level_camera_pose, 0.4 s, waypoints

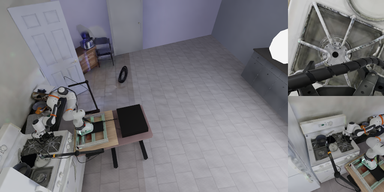R -1164 1704 937, 8 99 -14, -88 0 -48, 89. Camera 1767, 0 70 71, 100 0 0
R209926484508599486412500452089

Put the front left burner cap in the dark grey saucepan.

R213920447509596474406500467089
